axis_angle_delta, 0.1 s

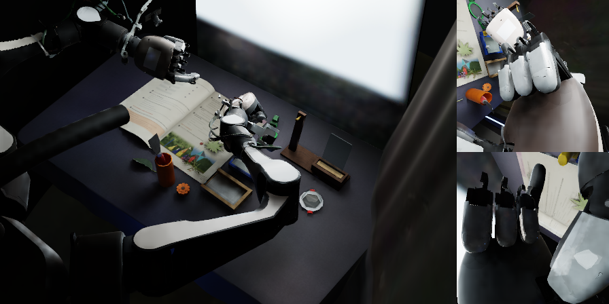R 546 -11 67, 1 -5 -100, -85 -52 2, 44, tips 21 102 75, 23 34 83, 9 71 10, 26 66 -2, 39 65 -17. L 496 187 263, 34 -11 -94, 0 -99 12, 88, tips 34 -121 79, 29 -6 84, 25 -66 19, 40 -65 2, 52 -63 -12. Camera -208 -462 1119, 51 36 -79, 58 -82 0

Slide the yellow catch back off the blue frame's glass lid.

right position: 0.2 0.5 -0.3; rotation: -0.46 -0.78 -0.42 2.6; gripper: 4.0
left position: 0.0 0.0 0.0; gripper: 9.4; thumb: 0.0 0.0 0.0; index: 0.0 0.0 0.0
